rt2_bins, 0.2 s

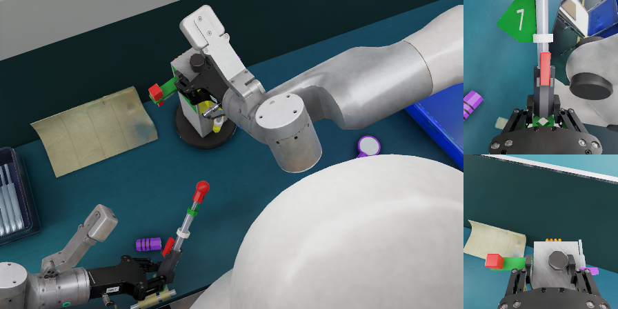R 429 8 278, 76 23 -61, 29 -96 -1, 44. L 172 178 107, -16 -84 -52, -77 -23 60, 24. Camera 86 84 1034, 25 -10 -96, -37 -93 0

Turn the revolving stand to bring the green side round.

0 122 125 133 127 127 128 88 152 135 127 131 79 108 255
